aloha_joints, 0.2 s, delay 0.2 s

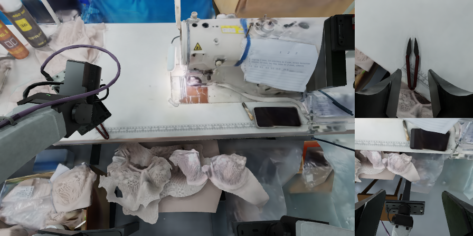R joints -10 86 109 -88 -6 -11, 274 -289 298, 45 2 -89, 3 -100 -1, 87. L joints -10 88 52 -26 -26 -42, 333 244 59, 48 36 -80, 62 -78 2, 41. Camera 79 14 575, 43 -4 -90, -5 -100 2
[-0.176, 1.538, 0.901, -0.460, -0.456, -0.740, 0.47, -0.180, 1.498, 1.911, -1.529, -0.103, -0.189, 1.00]

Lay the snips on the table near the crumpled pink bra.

[-0.173, 1.585, 0.832, -0.355, -0.466, -0.719, 0.46, -0.180, 1.498, 1.911, -1.529, -0.103, -0.189, 1.00]
